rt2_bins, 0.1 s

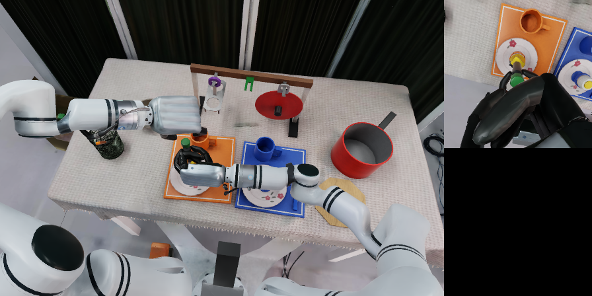R 337 142 173, 74 46 -50, -52 85 2, 21, tips -20 102 111, -40 120 134, -37 79 86, -44 88 62, -63 86 55. L 334 141 248, 1 -1 -100, 29 -96 1, 38, tips 6 92 117, 25 124 143, 24 83 82, 40 84 70, 57 81 61. Camera 5 1 834, 47 7 -88, 15 -99 0

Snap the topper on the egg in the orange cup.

0 128 128 132 128 128 128 255 128 128 128 128 128 128 128 128 128 128 128 128 128 128 128 128 128 132 128 129 128 143 128 128 128 128 128 128 128 128 128 128 128 128 128 128 128
